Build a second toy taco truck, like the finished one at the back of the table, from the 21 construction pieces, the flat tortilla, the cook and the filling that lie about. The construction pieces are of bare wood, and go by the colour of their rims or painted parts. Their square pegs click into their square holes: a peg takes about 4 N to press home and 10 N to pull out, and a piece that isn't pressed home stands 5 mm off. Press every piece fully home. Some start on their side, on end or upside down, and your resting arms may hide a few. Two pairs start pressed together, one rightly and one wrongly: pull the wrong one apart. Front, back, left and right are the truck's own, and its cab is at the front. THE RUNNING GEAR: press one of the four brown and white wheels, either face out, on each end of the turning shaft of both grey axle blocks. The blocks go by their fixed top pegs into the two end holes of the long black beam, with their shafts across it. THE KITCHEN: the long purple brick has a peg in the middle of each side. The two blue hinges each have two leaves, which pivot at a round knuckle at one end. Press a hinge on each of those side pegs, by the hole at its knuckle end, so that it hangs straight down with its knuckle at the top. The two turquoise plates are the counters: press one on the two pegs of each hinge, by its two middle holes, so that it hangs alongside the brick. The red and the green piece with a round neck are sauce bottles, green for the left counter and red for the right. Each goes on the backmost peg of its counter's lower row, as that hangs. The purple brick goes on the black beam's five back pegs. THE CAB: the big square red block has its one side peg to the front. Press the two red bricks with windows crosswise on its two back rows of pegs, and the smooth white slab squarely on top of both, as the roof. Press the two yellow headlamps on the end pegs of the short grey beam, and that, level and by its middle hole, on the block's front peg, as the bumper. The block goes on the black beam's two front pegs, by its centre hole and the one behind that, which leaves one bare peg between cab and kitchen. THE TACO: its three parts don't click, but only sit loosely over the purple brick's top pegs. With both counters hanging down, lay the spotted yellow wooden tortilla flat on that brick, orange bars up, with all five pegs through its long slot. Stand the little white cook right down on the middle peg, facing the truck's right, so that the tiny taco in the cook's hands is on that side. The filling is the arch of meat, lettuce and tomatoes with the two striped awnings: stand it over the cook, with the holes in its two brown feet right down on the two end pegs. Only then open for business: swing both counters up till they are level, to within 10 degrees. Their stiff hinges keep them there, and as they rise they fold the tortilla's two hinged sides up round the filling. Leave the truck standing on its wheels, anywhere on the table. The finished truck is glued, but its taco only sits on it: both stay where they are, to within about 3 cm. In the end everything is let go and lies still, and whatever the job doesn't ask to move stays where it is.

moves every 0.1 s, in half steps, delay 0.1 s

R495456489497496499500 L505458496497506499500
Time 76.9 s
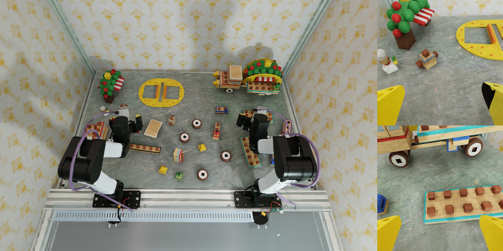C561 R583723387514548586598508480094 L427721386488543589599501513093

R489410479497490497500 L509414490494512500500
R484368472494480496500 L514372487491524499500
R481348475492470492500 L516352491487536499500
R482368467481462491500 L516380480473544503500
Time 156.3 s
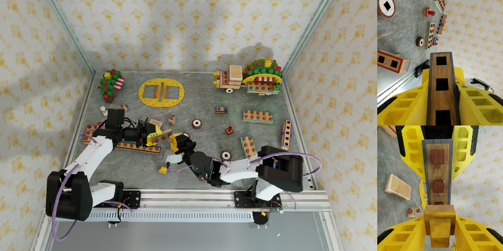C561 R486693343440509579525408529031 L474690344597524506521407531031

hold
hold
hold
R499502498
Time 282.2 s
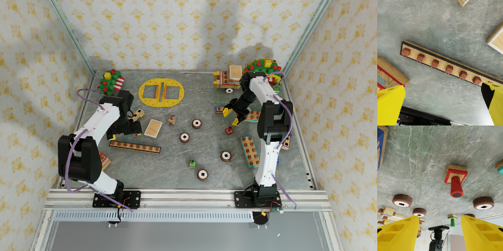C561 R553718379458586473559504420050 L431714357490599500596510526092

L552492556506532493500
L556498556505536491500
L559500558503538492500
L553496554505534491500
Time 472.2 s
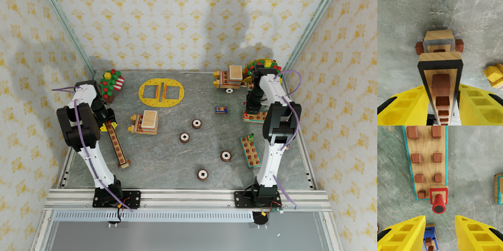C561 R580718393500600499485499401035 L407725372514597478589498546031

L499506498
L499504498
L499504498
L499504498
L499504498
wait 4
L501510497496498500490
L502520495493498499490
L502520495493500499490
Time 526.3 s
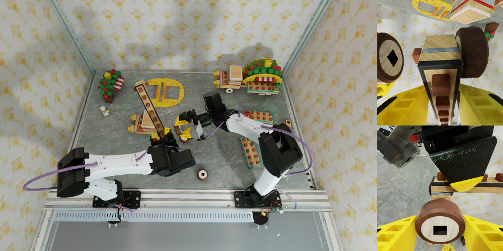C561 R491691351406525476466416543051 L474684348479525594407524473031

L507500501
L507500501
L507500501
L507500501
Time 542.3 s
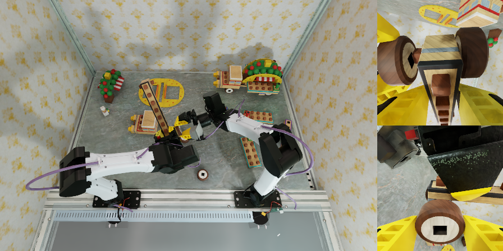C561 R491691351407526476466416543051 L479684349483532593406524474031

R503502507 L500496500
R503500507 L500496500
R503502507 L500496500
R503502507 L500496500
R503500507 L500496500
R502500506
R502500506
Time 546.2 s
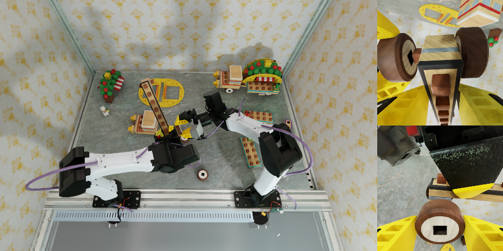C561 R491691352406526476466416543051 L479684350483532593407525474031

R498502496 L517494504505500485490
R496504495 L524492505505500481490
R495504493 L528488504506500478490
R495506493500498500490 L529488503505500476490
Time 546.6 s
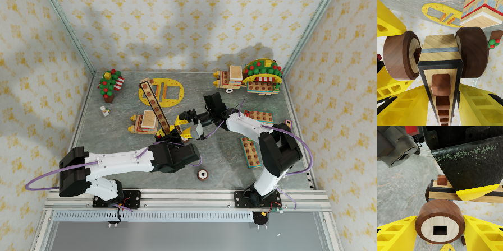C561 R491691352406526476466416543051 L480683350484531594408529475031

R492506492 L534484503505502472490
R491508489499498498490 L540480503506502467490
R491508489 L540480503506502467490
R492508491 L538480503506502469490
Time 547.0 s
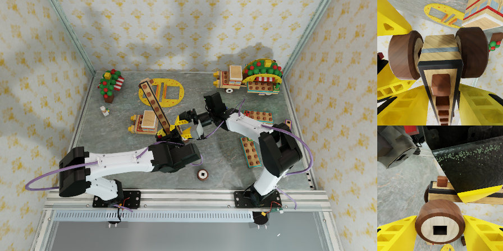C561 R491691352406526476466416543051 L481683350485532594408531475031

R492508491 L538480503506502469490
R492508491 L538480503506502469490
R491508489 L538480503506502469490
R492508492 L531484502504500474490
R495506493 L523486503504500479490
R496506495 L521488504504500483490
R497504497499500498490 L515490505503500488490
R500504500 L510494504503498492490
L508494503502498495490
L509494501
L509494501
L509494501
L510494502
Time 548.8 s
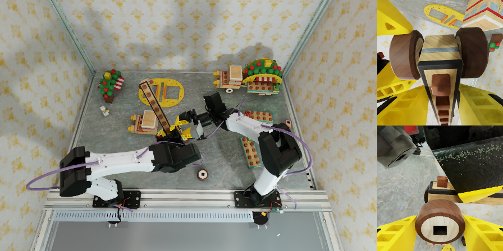C561 R491691352407526476466416543051 L481683350485532593409532474031

L505492502504500494490
L505492502504500494490
L505492502504500494490
L505492502504500494490
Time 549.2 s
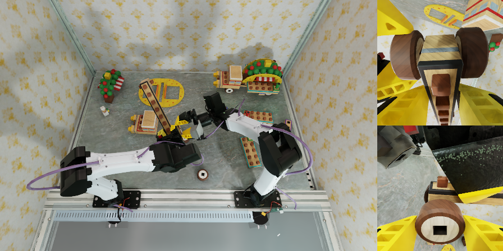C561 R491691352407526476466417543051 L481683350484532593409531474031

R497500499 L513486505497500493490
R494504496 L524480510491502489490
R492506491 L534476509492502482490
R490512487499498498490 L539474505499504472490
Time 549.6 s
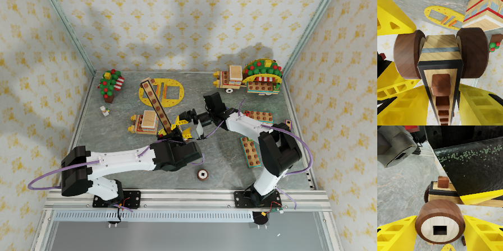C561 R491691352406526476466416543051 L482683351484535592408530473031

R491510484 L536474504505502470490
R491512484 L536474504505502470490
R491512484 L536474504505502470490
R491512484 L536474504506502469490
R491512484 L536474502506502469490
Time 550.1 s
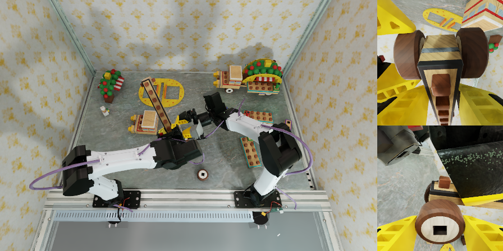C561 R491691352406526476466416542051 L482683351484537592408528472031

R491512484 L536474502506502469490
R491512484 L536474504506502469490
R491512484 L536474502506502469490
R491512484 L536474502506502469490
R491512484 L536474502506502469490
R491512484 L536474502506502469490
R491512484 L536474502506502469490
R491512484 L536474502506502469490
R500500500500500500490 L500500500500500500490
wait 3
R496502495 L510494504497504493490
R494504492500498500490 L520490507493508483490
R493506490497496499490 L531484506494510476490
R490508487 L541478504498510468490
R488508481497494499490 L549470503501510462490
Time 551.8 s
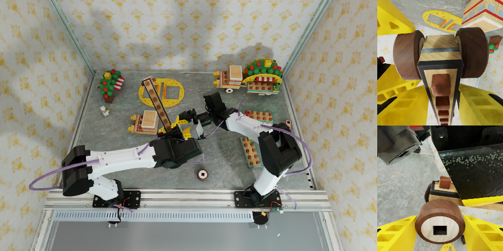C561 R491691352406527477466416543051 L482683352484539591408527473031

R490506481497494499490 L547468504503508462490
R490506481497494499490 L545468505503508462490
R490504481497494499490 L545470505503508460490
R490504481498494501490 L545468505504506459490
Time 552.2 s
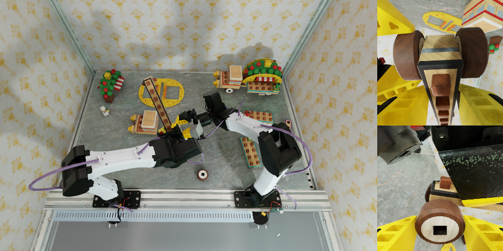C561 R491692352407527477465417543051 L482683352485539591407526473031

R489504483498494501490 L545468503504506459490
R488504481498494501490 L545468503505506461490
R490504481498494501490 L545468503505506461490
R490504481498494501490 L545468503505506461490
R490504481498494501490 L545468503505506461490
R490504481498494501490 L545468503505506461490
R490504481498494501490 L545468503505506461490
R490504481498494501490 L545468503505506461490
R490504481498494501490 L545468503505506461490
R500500500500500500490 L500500500500500500490
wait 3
R499500498500500500520
R499500498500500500520
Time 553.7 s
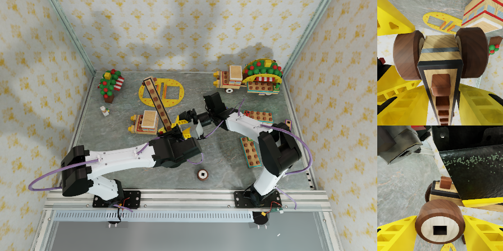C561 R491692352407527477465417543052 L482683352485540590407526473031

R499500498500500500518
R504498505 L487514495497500512490
R505496507 L482518494495502515490
R504498505 L482518494495502515490
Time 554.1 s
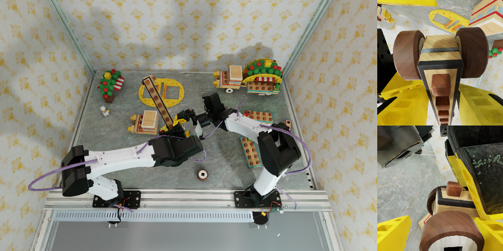C561 R490692351407527476465417543070 L484681353488539591410534473031

R522492510 L484516494495502515490
R539488514 L484516494495500515490
R559480516 L485514495495500515490
R576470520 L488510497497500512490
R560470509 L462522492485494506490
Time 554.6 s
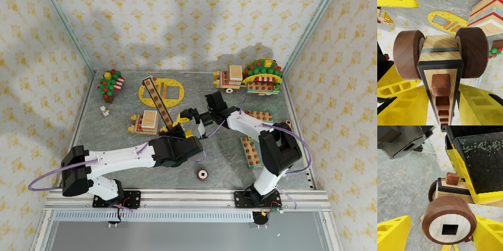C561 R495693354407529478464417543070 L484682352487539591409532473031

R534470494500494506500 L438534487473486498490
R515476483500492506500 L447530488474488494490
R507474486500494506500 L435532486468482485490
R504472490503494507500 L429538480462478481490
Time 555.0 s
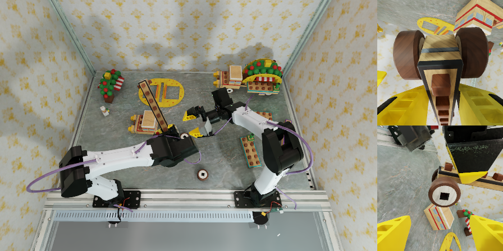C561 R500692356407530478463418544070 L477686351482546587409526467031

R503470492503496507500 L443534483468482485490
R502474495503496507500 L437538479463482485490
R503480497502498506500 L433544476460480482490
R504484498 L446538480467484484490
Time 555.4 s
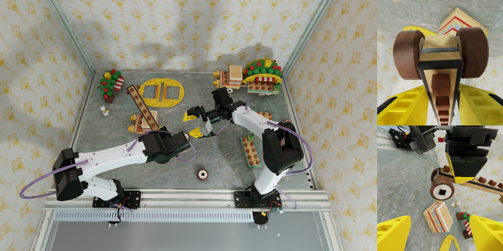C561 R500691355407528476464417543070 L468690350477559577414525455031

R503490501 L444540476464482483490
R503496503 L443546472459482480490
R502500504 L453540476464484483490
R502502504 L450540474462484481490
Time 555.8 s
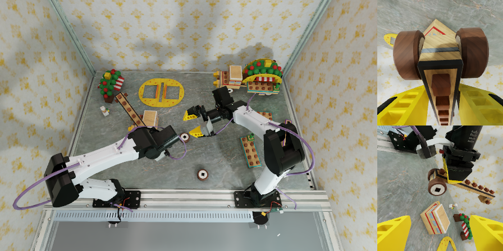C561 R501689354407527475465416542070 L457695349473571565422523442031

L451546471459484480490
L459540474465488484490
L455544471461488484490
L456548469457488479490
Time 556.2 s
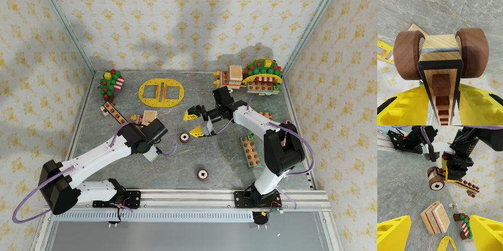C561 R501689354407527476465416542070 L448700347471581551430518431031

L465540474464490483490
L466544471462492481490
L468548470459492476490
L474540474465492478490
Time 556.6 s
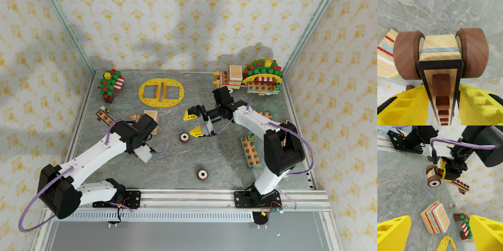C561 R501689354407527476465416542070 L439706345471589535438510422031

L488538477470496480490
L505536481474500479490
L500544480472496479490
L496550484470492480490
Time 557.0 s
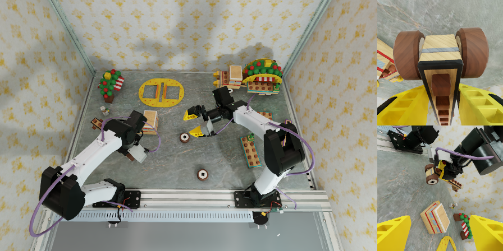C561 R501689354407527476465416542070 L433711343473594522443503418031

L506550489479496481490
L517548495486500482490
L524544501495502483490
L524540505497502484490
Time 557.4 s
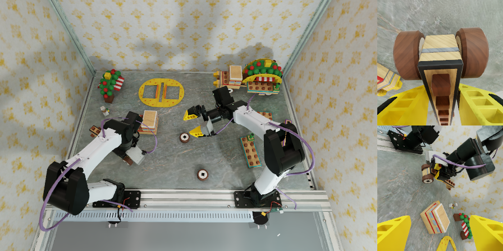C561 R501689354407527476465416542070 L430718340474596512446496416031

L525532507497502484490
L523522508497502484490
L522514506498500486490
L521514504498500486490
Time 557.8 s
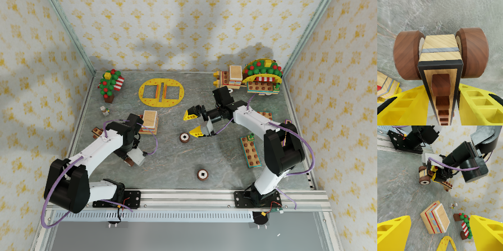C561 R501689354407527476465416542070 L431722341475596512446496416031

L520518500496500486490
L520522500496500486490
L520524500495500487490
L520522500496500486490
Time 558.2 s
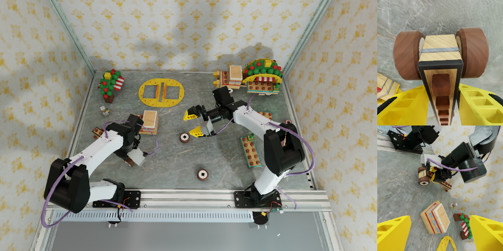C561 R501689354407527476465416542070 L431723341475596513446497416031

L520520502496500486490
L520518502496500486490
L520516502496500486490
L520516500496500486490
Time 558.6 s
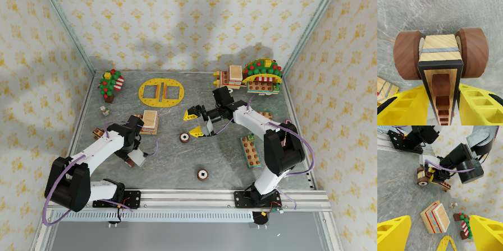C561 R501689354407527476465416542070 L431725341475596513446497416031

L520514500496500486490
L520512500496500486490
L520510500496500486490
L519510499495500487490
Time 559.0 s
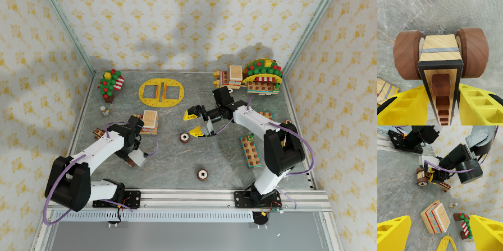C561 R501689354407527476465416542070 L431726341475596513446497416031

L519510499495500487490
L516510497495500489490
L513506499496500491490
L511504500497500493490
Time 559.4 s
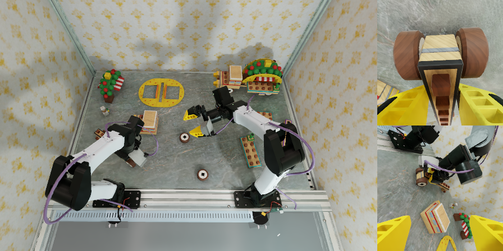C561 R501689354407527476465416542070 L432726341477597512446497416031

L511504500497500493490
L511504500497500493490
L512504502499500492490
L511504500498500494490
L512504502498500494490
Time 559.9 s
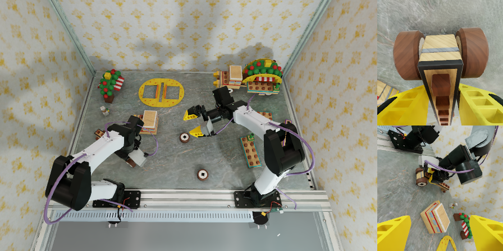C561 R501689354407527476465416542070 L432726341477597512446497416031

L512504502500500494490
L512504502500500494490
L511504500498500494490
L512504502498500494490
L512504502500500494520
L512504502500500494520
L511504500498500494518
L507502497
L504500498
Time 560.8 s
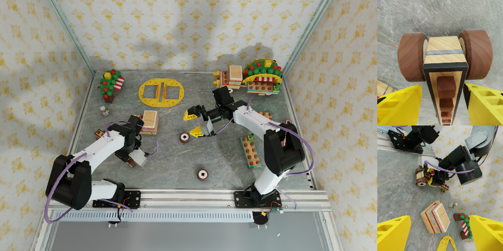C561 R501689354407527476465416542070 L433727341479597511446498416050

L502498499
R498512505494506485509 L505476496
R495526509489510470509 L508454494
R494538511485514459505 L509432492
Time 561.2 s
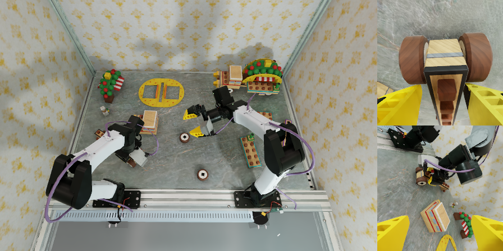C561 R501689355407529477464417542076 L433727341480597511445498416050

R495552509479516450500 L512422486
R494568500474516444500 L504432479502482499500
R493572499472516440500 L496446476504466498500
R495572498474516439500 L490456476504452498500
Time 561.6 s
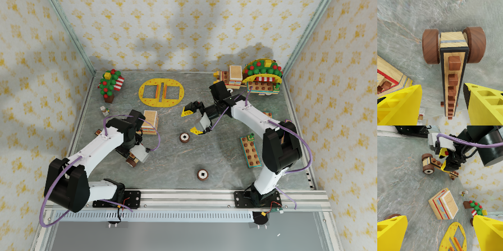C561 R500692360413546484452426548078 L436717343481597514447502415050

R499570498476516438500 L491456480508446499500
R503572497480518437500 L492454486510442498507
R504572494482518436500 L490454487513442499507
R506572493483518435500 L488454488514440498500
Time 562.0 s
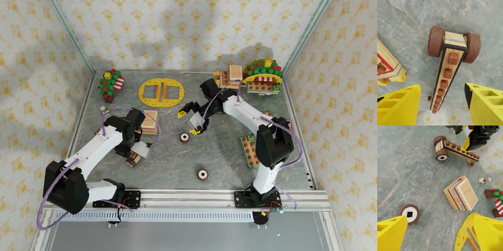C561 R498698362427567486439444555078 L436713341481597512469506405055

R507570495486516436500 L488454488515440500500
R509570496490516435500 L485452491515440500500
R511570495492516434500 L482452494518440501500
R515568494496516434500 L480452493518440501500
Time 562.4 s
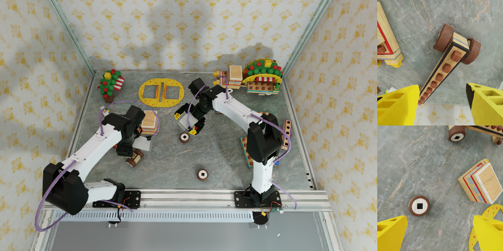C561 R496705364446584489430462560078 L437708341481597512496512401056

R517568493498516434500 L478454494518440501500
R520568491501514435500 L476452495518440501500
R521566493502514434500 L475452498518440501500
R524566490507512434500 L473452498520440502500
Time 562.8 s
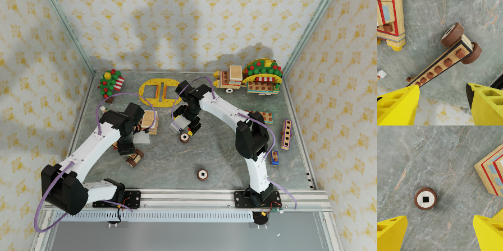C561 R495712366470595494426480564078 L436704341481597513523518404056

R524564490511510433500 L473454498520440502500
R527566486507508449500 L468456501520438502500
R527566486502506464500 L466456501520438500500
R529550488499506477500 L463458505520438500500
